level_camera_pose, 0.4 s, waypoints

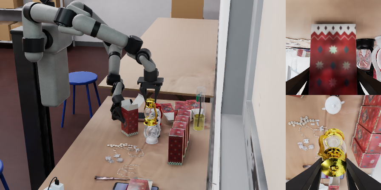R 32 613 1488, 1 100 -1, 99 -1 -15, 37. L -68 781 1653, 44 53 -73, 85 3 53, 58. Camera 850, 0 37 93, 100 0 0
R508653622501600499599499485037 L483695663544553427585503553058

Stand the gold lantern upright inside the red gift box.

R503643632497600495594501466027 L483695663544553428585503553053
